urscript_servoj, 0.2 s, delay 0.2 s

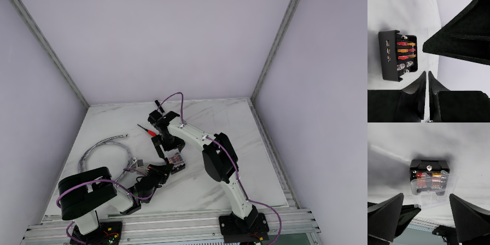R joints 42 126 113 -68 2 18, 311 -8 93, 12 8 -99, 42 -91 -2, 84. L joints -62 106 20 71 -37 -88, 251 -4 80, 90 -39 -21, 11 -25 96, 5. Camera -91 -61 842, 62 -2 -78, -5 -100 -1
servoj([0.7388, 2.2004, 1.9697, -1.1934, 0.0290, 0.3163]) # right
rq_move(2) # right
servoj([-1.0871, 1.8478, 0.3470, 1.2389, -0.6533, -1.5415]) # left
rq_move(239) # left

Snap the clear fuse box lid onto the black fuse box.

servoj([0.7366, 2.1939, 1.9708, -1.2195, 0.0100, 0.3256]) # right
rq_move(0) # right
servoj([-1.0867, 1.8738, 0.3209, 1.2814, -0.6431, -1.5418]) # left
rq_move(255) # left
